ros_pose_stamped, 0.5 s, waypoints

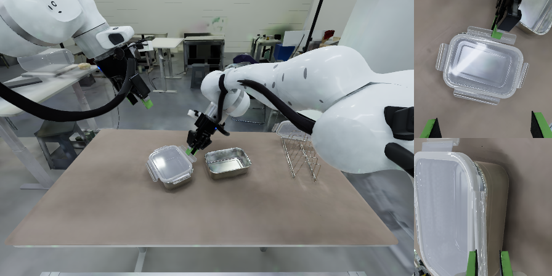R 512 72 76, -35 54 -76, 45 -61 -65, 20. L 469 218 313, 12 -35 -93, -63 -75 20, 83. Camera -40 22 566, 80 -2 -60, -1 -100 3
right_pose: {position: {x: 0.5122, y: 0.0722, z: 0.0762}, orientation: {x: -0.894, y: -0.286, z: 0.092, w: 0.333}}
right_gripper: {position: 0.0201}
left_pose: {position: {x: 0.4689, y: 0.2185, z: 0.3130}, orientation: {x: 0.928, y: -0.323, z: 0.117, w: 0.147}}
left_gripper: {position: 0.0834}

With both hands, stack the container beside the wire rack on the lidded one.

right_pose: {position: {x: 0.5404, y: 0.0060, z: 0.1183}, orientation: {x: -0.825, y: -0.498, z: 0.099, w: 0.249}}
right_gripper: {position: 0.0200}
left_pose: {position: {x: 0.4340, y: 0.1249, z: 0.2420}, orientation: {x: 0.885, y: -0.439, z: 0.137, w: 0.077}}
